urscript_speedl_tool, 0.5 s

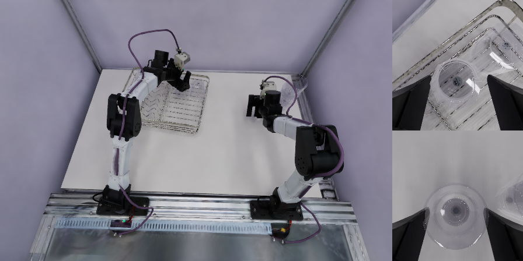R 299 810 592, 1 55 83, 100 0 -1, 83. L -63 781 736, 61 58 54, 67 -1 -75, 83. Camera 889, 0 87 50, 100 -1 0

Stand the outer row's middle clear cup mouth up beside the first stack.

speedl(in_tool([0.000, 0.001, 0.000, -0.01, 0.00, -0.01]), a=5) # right
rq_move(0) # right
speedl(in_tool([0.000, 0.000, -0.001, 0.00, 0.00, 0.00]), a=5) # left
rq_move(112) # left
